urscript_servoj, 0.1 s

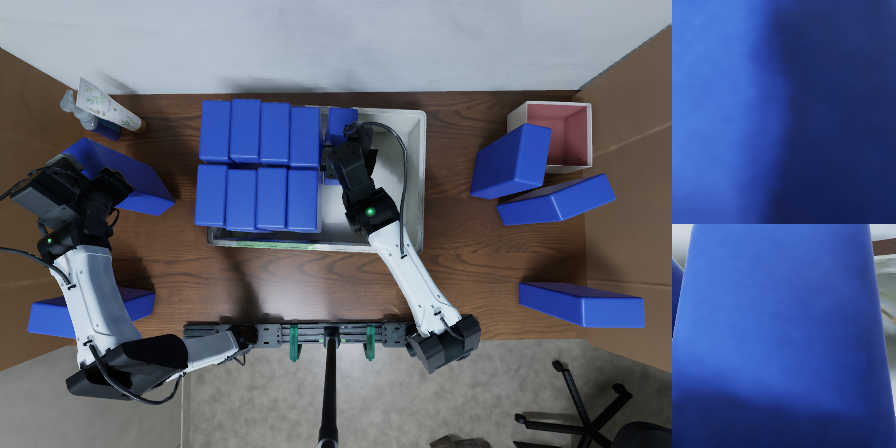R joints 27 112 96 -25 13 27, 512 -35 220, 76 13 -64, -1 -98 -21, 78. L joints 32 106 93 -33 -3 -2, 427 535 225, 56 42 -72, 60 -80 -1, 67. Camera 289 -12 867, 6 0 -100, -1 -100 0
servoj([0.4752, 1.9555, 1.6816, -0.4351, 0.2276, 0.4737]) # right
rq_move(42) # right
servoj([0.5534, 1.8449, 1.6197, -0.5694, -0.0481, -0.0433]) # left
rq_move(70) # left

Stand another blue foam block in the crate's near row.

servoj([0.4658, 1.9551, 1.7535, -0.5123, 0.2331, 0.4519]) # right
servoj([0.5266, 1.7537, 1.7086, -0.6208, -0.0670, -0.0502]) # left
rq_move(104) # left
